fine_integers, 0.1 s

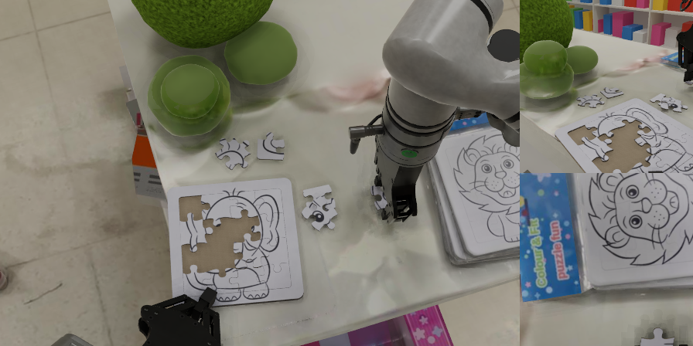R 391 -146 24, 0 0 -100, -99 16 0, 33. L 344 66 13, 61 -65 -45, -73 -69 0, 0. Camera 125 79 839, 37 -12 -92, -30 -95 0
39146,-14588,2418,20374,-23886,52,3294,34357,6584,1339,21729,-9399,13453,0

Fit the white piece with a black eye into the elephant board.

39138,-14574,2407,20394,-23885,56,2604,34365,6579,1345,21737,-9419,13442,0
